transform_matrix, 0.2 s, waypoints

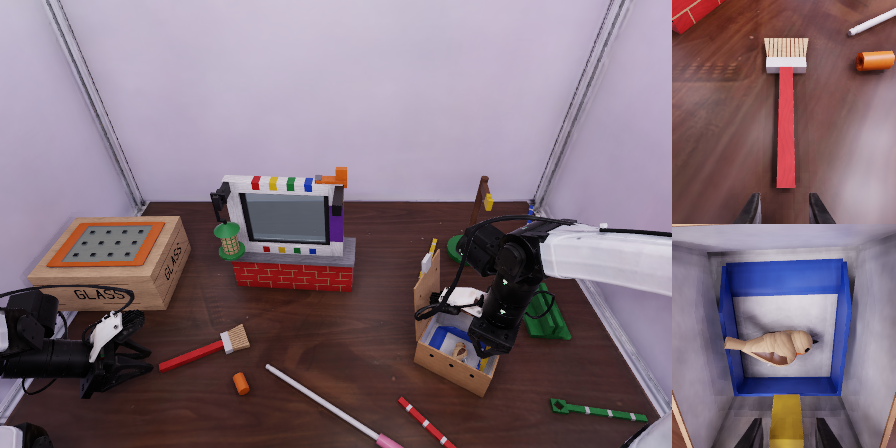R 230 -267 68, 3 3 -100, 85 -52 1, 33. L 208 338 43, 35 -69 -63, -89 -45 0, 30. Camera -158 -20 663, 77 2 -64, 2 -100 -1
right matrix: 0.518 0.855 0.027 0.230 0.854 -0.519 0.031 -0.267 0.041 0.007 -0.999 0.068; gripper: 0.033
left matrix: 0.289 -0.891 0.350 0.208 -0.565 -0.454 -0.689 0.338 0.773 0.001 -0.634 0.043; gripper: 0.030

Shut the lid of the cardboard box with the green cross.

right matrix: 0.532 0.847 0.015 0.221 0.843 -0.531 0.084 -0.263 0.079 -0.032 -0.996 0.117; gripper: 0.034
left matrix: 0.288 -0.891 0.351 0.208 -0.563 -0.454 -0.691 0.338 0.775 0.001 -0.633 0.043
